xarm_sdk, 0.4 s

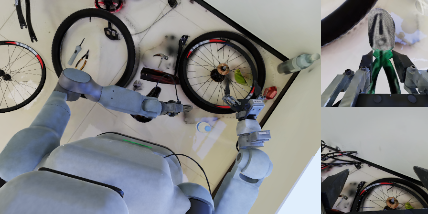R 417 -328 522, 93 25 -28, 26 -97 0, 101. L 285 -182 67, 17 -53 -83, -95 -31 0, 31. Camera 209 -73 1204, 5 1 -100, 27 -96 1
right.set_servo_cartesian([416.9, -328.0, 522.1, -179.8, -73.5, 14.7])
right.set_gripper_position(850)
left.set_servo_cartesian([285.4, -181.5, 66.9, 179.8, -33.6, -72.0])
left.set_gripper_position(263)

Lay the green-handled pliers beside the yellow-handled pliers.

left.set_servo_cartesian([285.8, -183.2, 68.8, 179.8, -33.9, -72.0])
left.set_gripper_position(0)
